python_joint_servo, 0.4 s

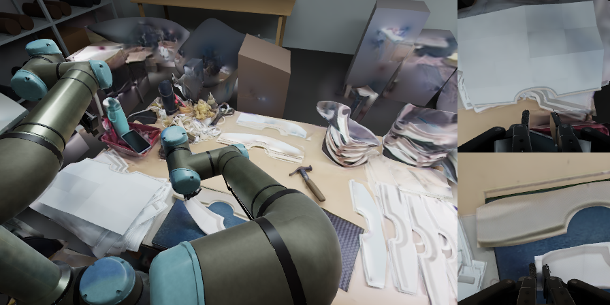R joints 126 -79 108 -120 -90 229, 345 178 125, 0 0 -100, -20 -98 0, 9. L joints 116 -87 90 -94 -91 37, 409 580 304, 2 0 -100, 18 98 0, 28. Camera -68 -112 866, 66 20 -72, 29 -96 0
right.servo_j([2.200, -1.374, 1.879, -2.088, -1.571, 3.989])
right.gripper.move(0.009)
left.servo_j([2.019, -1.520, 1.570, -1.639, -1.586, 0.639])
left.gripper.move(0.028)

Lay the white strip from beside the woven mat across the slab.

right.servo_j([2.315, -1.136, 1.757, -2.204, -1.571, 3.962])
right.gripper.move(0.000)
